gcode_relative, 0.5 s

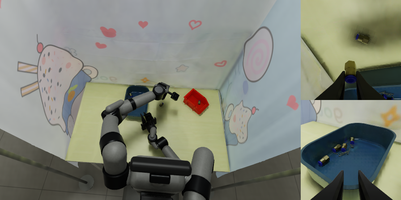R 412 104 76, 82 54 -18, 55 -84 0, 20. L 544 -8 118, 20 0 -98, -91 37 -18, 15. Camera -100 34 1182, 49 2 -87, 8 -100 2

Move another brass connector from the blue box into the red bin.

T1 G91 G1 X-0.3 Y-0.8 Z0.0 A0.0 B0.0 C0.0 S20.5
T2 G91 G1 X-14.8 Y-133.2 Z7.7 A-2.4 B-11.7 C-16.2 S0.0
